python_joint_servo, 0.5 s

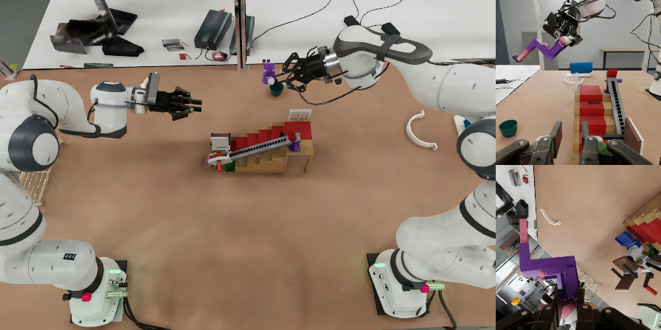R joints -29 22 57 -110 58 140 32, 594 -122 347, 8 86 -50, -75 -28 -60, 20. L joints -3 23 -11 -117 -87 109 138, 555 163 262, -3 -98 -18, -100 3 2, 26. Camera -157 -10 1206, 44 0 -90, -2 -100 -1
right.servo_j([-0.506, 0.392, 0.988, -1.919, 1.008, 2.436, 0.562])
right.gripper.move(0.020)
left.servo_j([-0.048, 0.407, -0.197, -2.041, -1.518, 1.899, 2.403])
left.gripper.move(0.026)

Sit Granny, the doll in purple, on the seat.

right.servo_j([-0.423, 0.425, 1.020, -1.919, 1.194, 2.514, 0.740])
right.gripper.move(0.000)
left.servo_j([-0.047, 0.395, -0.197, -2.053, -1.517, 1.899, 2.401])
